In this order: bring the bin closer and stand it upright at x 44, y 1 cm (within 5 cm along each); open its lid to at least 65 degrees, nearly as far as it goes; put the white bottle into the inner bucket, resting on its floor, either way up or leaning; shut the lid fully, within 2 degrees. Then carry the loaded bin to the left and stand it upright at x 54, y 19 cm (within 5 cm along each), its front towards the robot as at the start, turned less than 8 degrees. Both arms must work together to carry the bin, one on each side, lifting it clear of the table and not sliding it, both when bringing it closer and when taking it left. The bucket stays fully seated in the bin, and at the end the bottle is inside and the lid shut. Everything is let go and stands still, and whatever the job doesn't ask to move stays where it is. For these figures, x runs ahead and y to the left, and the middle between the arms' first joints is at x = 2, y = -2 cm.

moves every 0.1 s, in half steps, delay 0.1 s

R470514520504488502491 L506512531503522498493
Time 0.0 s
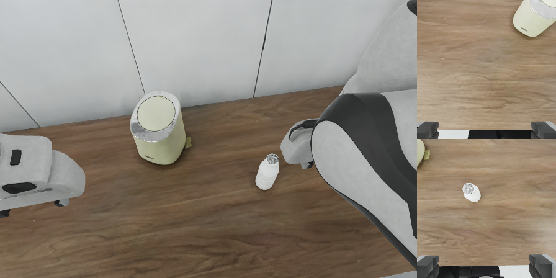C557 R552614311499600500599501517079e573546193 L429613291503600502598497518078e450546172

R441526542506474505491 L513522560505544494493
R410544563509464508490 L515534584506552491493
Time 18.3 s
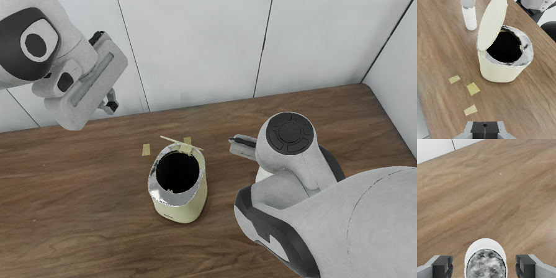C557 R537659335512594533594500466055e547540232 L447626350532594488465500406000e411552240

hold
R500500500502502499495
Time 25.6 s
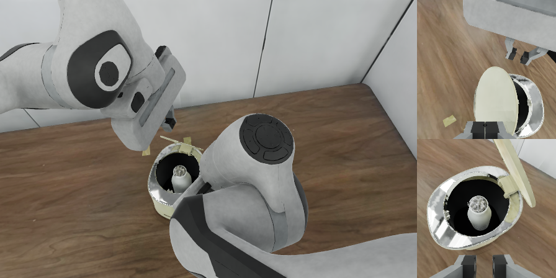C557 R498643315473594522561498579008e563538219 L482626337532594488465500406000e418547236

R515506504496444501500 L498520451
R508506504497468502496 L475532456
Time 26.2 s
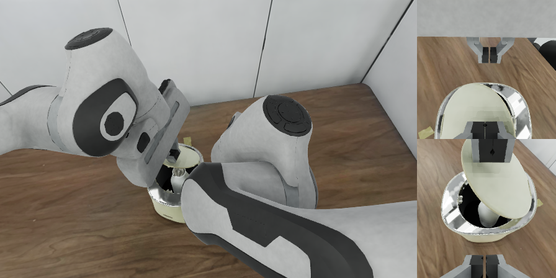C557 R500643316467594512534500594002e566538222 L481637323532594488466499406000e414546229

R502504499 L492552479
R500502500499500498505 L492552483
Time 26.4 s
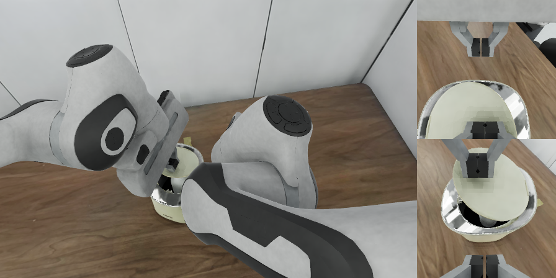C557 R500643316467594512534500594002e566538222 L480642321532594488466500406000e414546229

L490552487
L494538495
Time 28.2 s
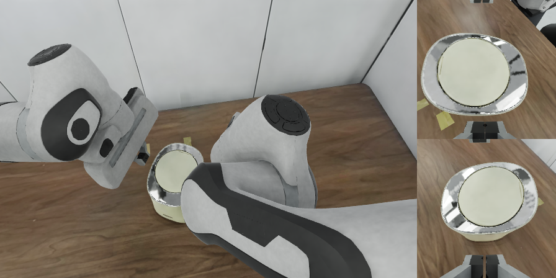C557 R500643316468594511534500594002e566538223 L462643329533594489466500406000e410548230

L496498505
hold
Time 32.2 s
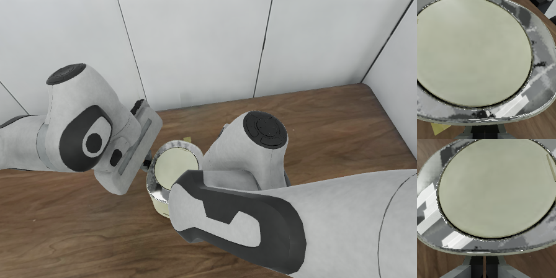C557 R496655317469594511534501594002e560538234 L464655330532594489466501406000e410551236

R435460516 L456466511
R417482520 L439488516
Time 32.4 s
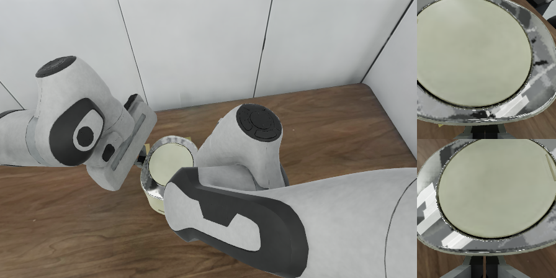C557 R490649319468594511534501594002e559538235 L458650331531594489466501406000e409550234

R408504524 L430504517
R409502528 L430500520
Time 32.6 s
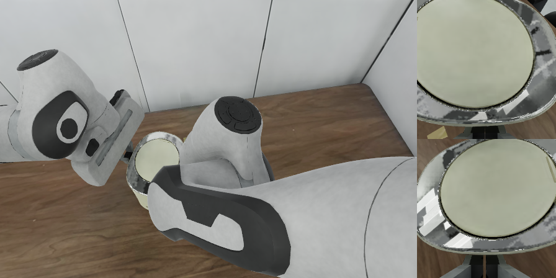C557 R481651321469594510534501594002e556539239 L449650333532594489466501406000e407551234

R409494526 L433498520
R408492524502502503500 L433500520e458528504
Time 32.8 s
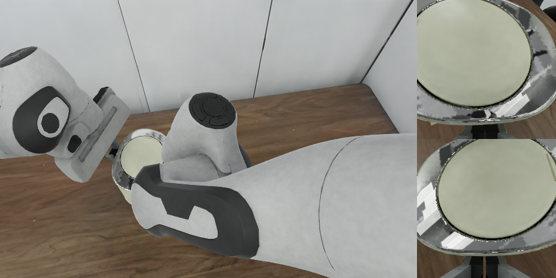C557 R475650323469594511534501594002e553540244 L443650335532594489466501406000e404553234

R408498524 L433502520e452534506
R406496525 L433500520
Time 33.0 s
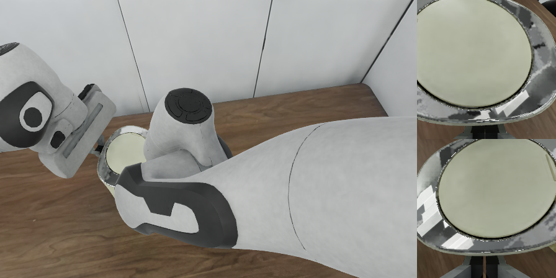C557 R466650325468594511535501594002e549542249 L434650337531594489466501406000e401555234

R408498524 L434502519
R412502523 L440504520
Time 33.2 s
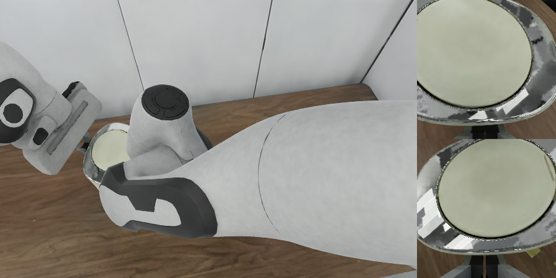C557 R455651328468594511535501594002e544545255 L423651340532594489466501406000e396559234

R440518517 L466522515e461540514
R463530510 L488538507e455546514
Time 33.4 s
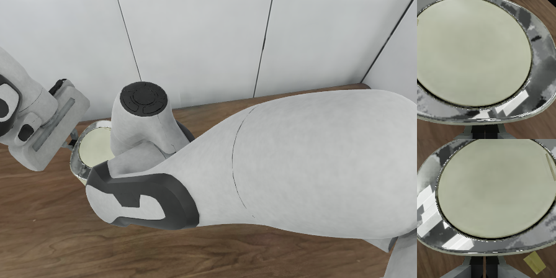C557 R449653330468594511535501594002e541547259 L417652342531594489466501406000e393562235

R484524505 L510534500
R485510504 L512516499
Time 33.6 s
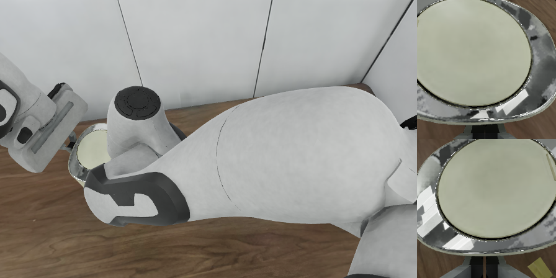C557 R449656330469594511535501594002e539549260 L416656342532594489466501406000e390565236

R488502501 L514504499
R488504501 L514510499e485518504
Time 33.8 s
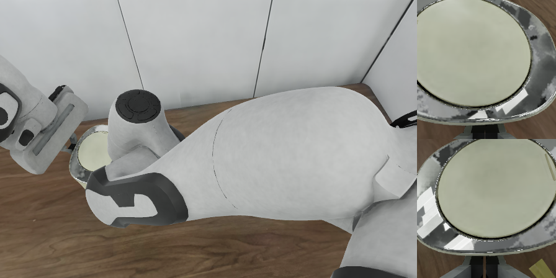C557 R448658330469594511535501594002e539550261 L416658342532594489466500406000e389566236

R488502501 L513510498e483520500
R490496503 L513504498
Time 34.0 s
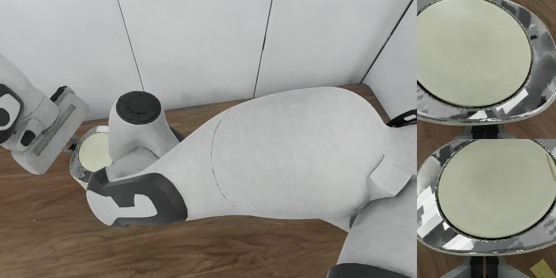C557 R448659330469594511535501594002e538550262 L416659343532594489466501406000e387568236

R494498502 L505498496
R498504501 L499498498
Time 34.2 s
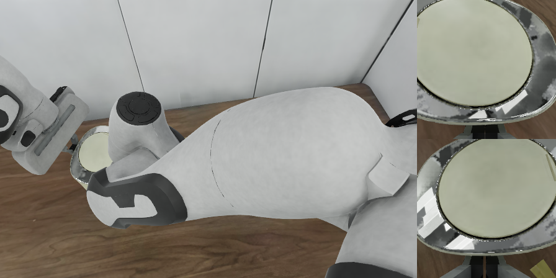C557 R448659330468594511535501594002e538550262 L416659343532594489466501406000e386569236

R503502498 L491496502
R512500493 L486496505e486518501
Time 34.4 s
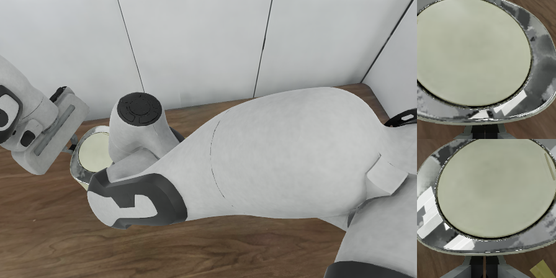C557 R448659330468594512535500594002e538550262 L416659343532594489466500406000e386569236

R511498494 L489498506e486518501
R506496498 L497500502
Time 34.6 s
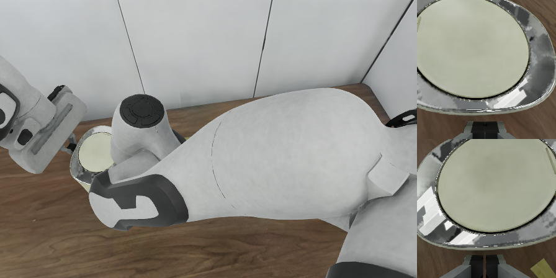C557 R450659330468594512535500594002e539550262 L414659343532594488466500406000e385570236

hold
L502496499
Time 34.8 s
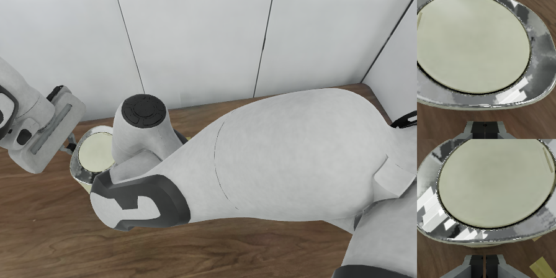C557 R450659330468594512535500594002e539549261 L414659343533594488466501406000e384571236

hold
hold
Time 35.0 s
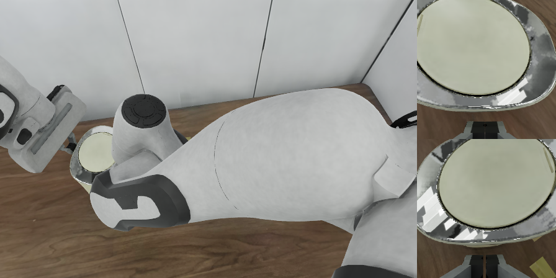C557 R450659330468594512535500594002e539549261 L415658343532594488465500406000e385571236

hold
R506482498500500500514 L494482499500500500515
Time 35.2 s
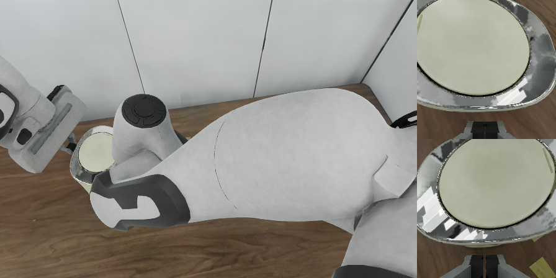C557 R450659330468594512535500594002e539549261 L415658343532594488465500406000e385571236

R510466497500500500513 L488466501500500500515
R516454495499500498526 L485454504500502500529
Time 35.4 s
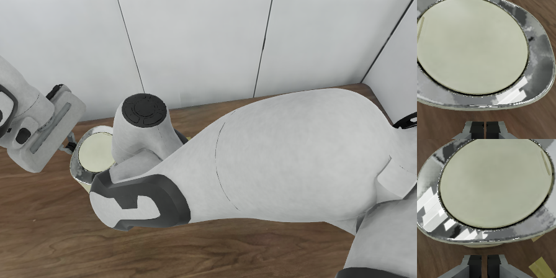C557 R450656330467594512535500594017e540548259 L413655343532594489466500406017e385570236

R515456494499500498515 L488458504500502500514
R514460495500500500526 L490460503499500498524e490508493
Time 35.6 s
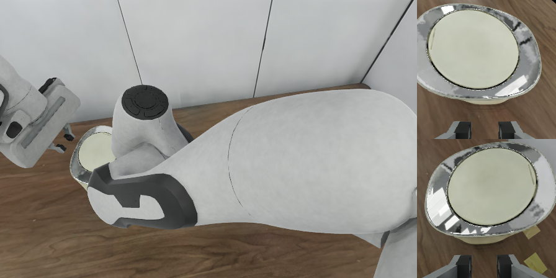C557 R452651329468594512535500594032e543546257 L412651344532594488465500406032e385569235

R515460496500500500515 L488460501499500498515e488510491
R516460495499500498525 L485458504499500498525
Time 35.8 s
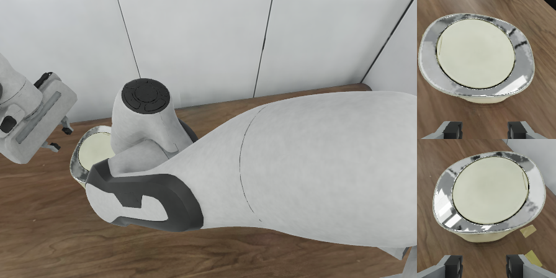C557 R453647329467594512535500594048e545545254 L411646344532594488465500406048e385569234

R516458495499500498515 L488462504500500500515
R514458495500500500525 L491460504500500500524
